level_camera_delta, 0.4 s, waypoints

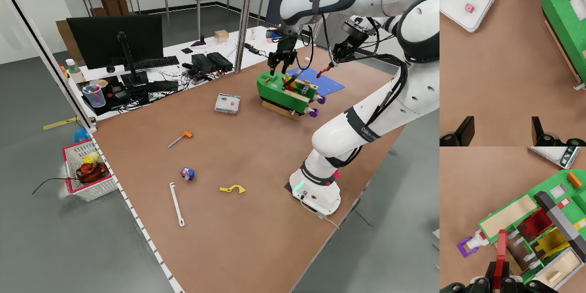R 632 410 1004, -43 90 -5, -34 -11 93, 10. L 312 420 886, 0 100 -1, 92 0 40, 64. Camera 752, 5 74 67, 100 -7 0

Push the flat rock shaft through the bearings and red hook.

R502502497507486498490 L499501501500459500501
